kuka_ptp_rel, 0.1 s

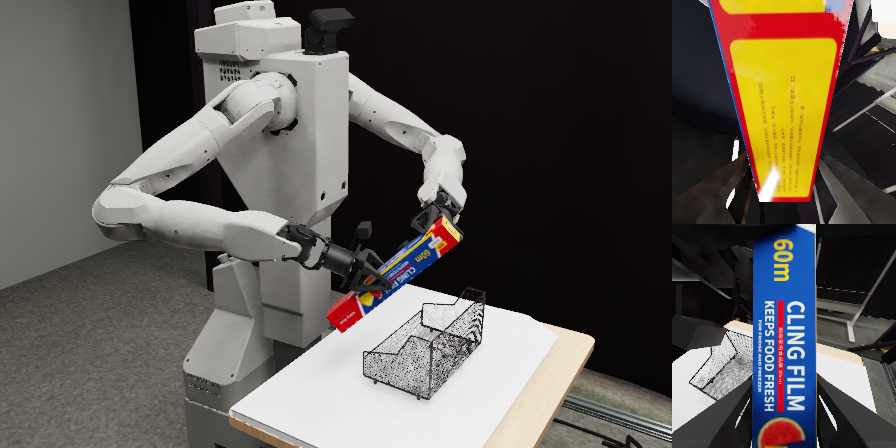R joints 38 -57 -21 121 -56 -15 3, 503 -407 265, 90 29 -33, 30 -95 0, 51. L joints 65 8 -84 -78 -71 1 -4, 593 -377 364, 30 -95 0, 68 21 -70, 55. Torso joints -380. Base. Camera 1044 -1599 871, -46 82 -34, 87 49 0

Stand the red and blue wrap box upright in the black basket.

R: PTP_REL {A1 -1.68, A2 1.41, A3 2.22, A4 -0.38, A5 1.91, A6 3.88, A7 -0.01}
R: GRIP(10.0)
L: PTP_REL {A1 1.45, A2 1.15, A3 -0.90, A4 -1.90, A5 -2.44, A6 1.04, A7 0.75}
L: GRIP(43.2)
